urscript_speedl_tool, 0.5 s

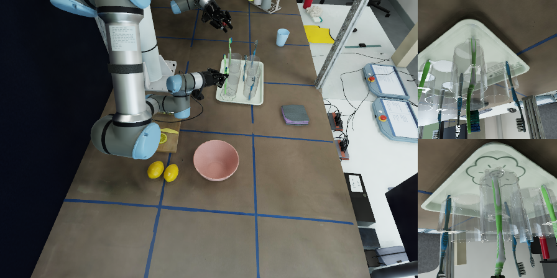R 93 817 953, 78 31 55, -55 -8 83, 6. L 119 771 1302, 64 47 -61, 72 -7 69, 42. Camera 985, 1 82 57, 100 -1 0

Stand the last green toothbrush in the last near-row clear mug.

speedl(in_tool([0.014, -0.002, 0.006, 0.00, 0.00, 0.00]), a=5) # right
rq_move(254) # right
speedl(in_tool([0.000, 0.000, 0.000, 0.00, 0.00, 0.00]), a=5) # left
rq_move(133) # left
